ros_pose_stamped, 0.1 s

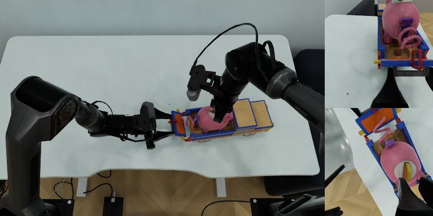R 278 -155 224, 0 0 -100, 94 -35 0, 23. L 264 -23 115, 14 -93 -34, -99 -14 -1, 50. Camera -3 6 854, 40 -1 -92, 0 -100 1
right_pose: {position: {x: 0.2782, y: -0.1548, z: 0.2242}, orientation: {x: -0.823, y: -0.569, z: 0.000, w: 0.002}}
right_gripper: {position: 0.0226}
left_pose: {position: {x: 0.2642, y: -0.0232, z: 0.1152}, orientation: {x: 0.617, y: -0.540, z: 0.436, w: 0.370}}
left_gripper: {position: 0.0495}

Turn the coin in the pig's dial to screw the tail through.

right_pose: {position: {x: 0.2786, y: -0.1546, z: 0.2242}, orientation: {x: -0.823, y: -0.569, z: -0.001, w: 0.001}}
right_gripper: {position: 0.0217}
left_pose: {position: {x: 0.2641, y: -0.0284, z: 0.1074}, orientation: {x: 0.619, y: -0.539, z: 0.436, w: 0.370}}
left_gripper: {position: 0.0067}
